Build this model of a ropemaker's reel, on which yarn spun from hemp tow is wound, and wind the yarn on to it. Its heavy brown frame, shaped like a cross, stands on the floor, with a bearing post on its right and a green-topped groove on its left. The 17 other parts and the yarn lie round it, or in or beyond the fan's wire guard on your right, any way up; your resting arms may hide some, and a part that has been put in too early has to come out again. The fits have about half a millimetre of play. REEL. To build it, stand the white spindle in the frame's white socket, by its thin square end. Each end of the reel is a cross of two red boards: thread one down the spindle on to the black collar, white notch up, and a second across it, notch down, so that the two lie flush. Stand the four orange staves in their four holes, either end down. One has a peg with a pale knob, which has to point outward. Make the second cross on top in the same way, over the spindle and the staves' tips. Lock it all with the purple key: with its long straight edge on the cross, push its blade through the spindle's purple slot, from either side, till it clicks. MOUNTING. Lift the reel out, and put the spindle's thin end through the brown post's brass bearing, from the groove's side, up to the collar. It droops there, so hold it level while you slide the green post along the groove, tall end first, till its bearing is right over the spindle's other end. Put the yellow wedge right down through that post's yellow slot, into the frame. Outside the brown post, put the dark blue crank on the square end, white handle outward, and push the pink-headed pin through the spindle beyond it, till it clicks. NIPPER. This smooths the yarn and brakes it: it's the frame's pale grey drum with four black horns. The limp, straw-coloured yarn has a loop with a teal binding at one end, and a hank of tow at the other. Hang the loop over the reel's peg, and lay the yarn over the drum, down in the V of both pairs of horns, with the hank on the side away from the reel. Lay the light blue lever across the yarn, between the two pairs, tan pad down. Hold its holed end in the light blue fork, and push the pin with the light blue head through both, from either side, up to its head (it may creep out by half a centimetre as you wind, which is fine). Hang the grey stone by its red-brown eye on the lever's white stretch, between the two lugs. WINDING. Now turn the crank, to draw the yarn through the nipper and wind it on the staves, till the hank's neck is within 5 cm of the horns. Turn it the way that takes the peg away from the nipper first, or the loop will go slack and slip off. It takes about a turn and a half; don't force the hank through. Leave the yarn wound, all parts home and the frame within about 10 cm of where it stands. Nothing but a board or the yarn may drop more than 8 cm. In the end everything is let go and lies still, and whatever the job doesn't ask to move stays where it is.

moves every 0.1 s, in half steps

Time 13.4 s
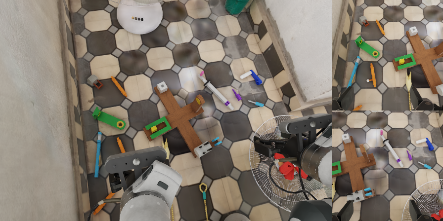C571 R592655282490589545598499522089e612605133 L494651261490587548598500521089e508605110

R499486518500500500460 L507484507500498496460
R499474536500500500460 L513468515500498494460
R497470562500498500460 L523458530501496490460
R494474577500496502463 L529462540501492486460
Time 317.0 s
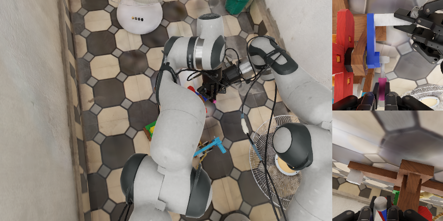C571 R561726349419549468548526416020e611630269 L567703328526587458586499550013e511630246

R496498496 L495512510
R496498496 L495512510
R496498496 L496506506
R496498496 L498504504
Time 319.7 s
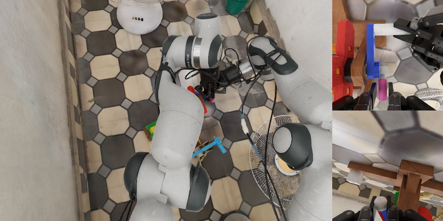C571 R561726349419549468548526416020e611630269 L566705331525587458587499550023e512637248

R509508491 L491462515
R514516481 L483448517
R518522474 L483448511506500500500
R514514481 L490466505
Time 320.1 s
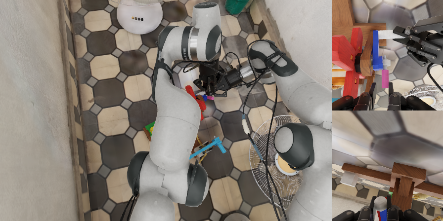C571 R563729346418548468548526416020e612630269 L563696334526588461586497550023e513644249

R508504495 L496486498
R502498504 L502508496
L502506500
hold
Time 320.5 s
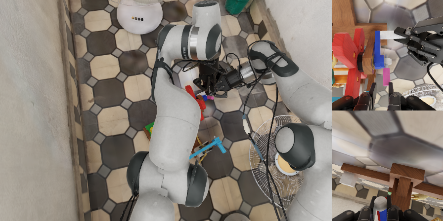C571 R563729346418548468548526416020e612629269 L562696334526588460586497550023e513644249

hold
hold
hold
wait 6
R504504494 L507496489
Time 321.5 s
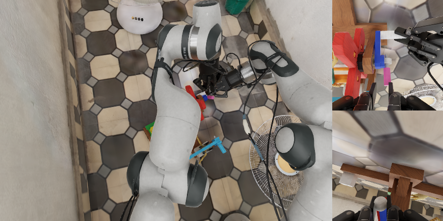C571 R564729345419548468548526416020e612629269 L563695333526588460587497550023e514646249

R509506487 L512492477
R514510475 L516488469
R520512470 L515490463e532592497
R523508458 L519482456494508500500
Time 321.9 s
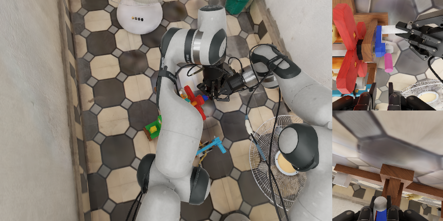C571 R567731340418548467548525416020e613627268 L566694326525587458587498549023e519660249

R516502473 L510482477496506500500
R505500490 L499488492
R496500502 L494504504
R496502502 L498504502
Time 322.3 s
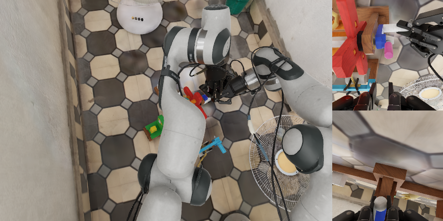C571 R568731338419548468548526416020e614624266 L567692324524587456588499547023e519658248

R498502498
hold
hold
hold
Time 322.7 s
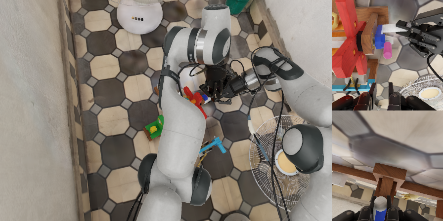C571 R568731338419548468548526416020e614624266 L567692325524587456588499547023e519658248

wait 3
Le500498500
L502496502502504498500e500490500
L508490503502508498500e498476500
L510484503504510498500e496462500
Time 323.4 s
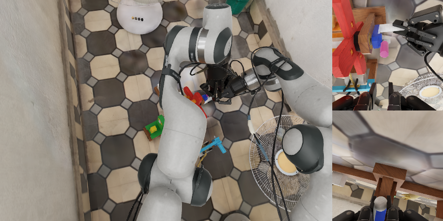C571 R568731338418548468548526416020e614624266 L568690325524587457590497544023e519655248

L512480505504514496500e494452498
L512480505505516494500e494448496
L512480503505518492500e492436495
L510474501507520491500e491434491
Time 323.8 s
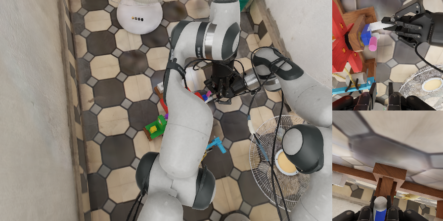C571 R568731338419548468548526416020e614624266 L571686326523588458594490532023e519645248

L508476499507520491500e489418485
L508474495507522491500e488402479
L503470492511526487500e485390469
L489464487511522489500e475376462
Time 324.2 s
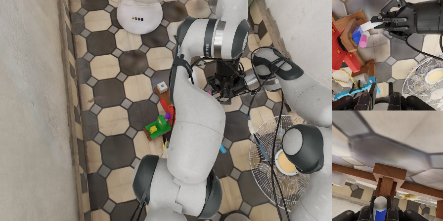C571 R568731338419548468548526416020e614624266 L572680325522589460597483516023e517629243

L480472476507524487500e471394460
L478486476507520487500e477414458
L476488472509520487500e482416451
L469486464511518487500e479408439
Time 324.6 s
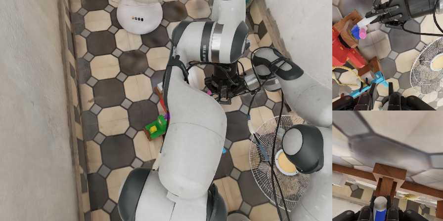C571 R568731338419548468548526416020e614624266 L568676319524589462596473499023e512610234

L459486459509516487500e475414434
L458494455511516487500e474422432
L456498451511514487500e476430430
L451502446511512487500e476434424
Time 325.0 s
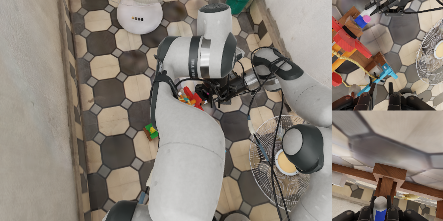C571 R568731338419548468548526416020e614624266 L559674310528590465593466485023e507595221

L451504444509512487500e476442426
L455508443509510487500e476450428
L457510443511508487500e476456428
L457512443511508487500e476462428
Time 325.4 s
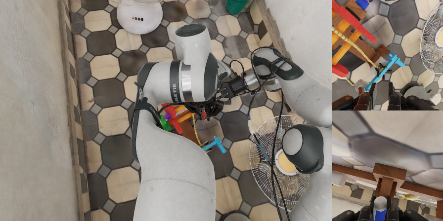C571 R568731338419548468548526416020e614624266 L549675298532589469588459475023e502585206

L461514445509508489500e479468434
L468514450507506489500e481476443
L472514456507504491500e484480447
L475512460507504491500e484484451
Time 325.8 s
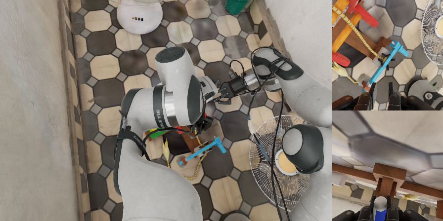C571 R568731338419548468548526416020e614624266 L542678287536589472584456468023e499580195

L481508467505504494500e489488461
L488506479504502494500e492494475
L493504491e495496486
Le498498494
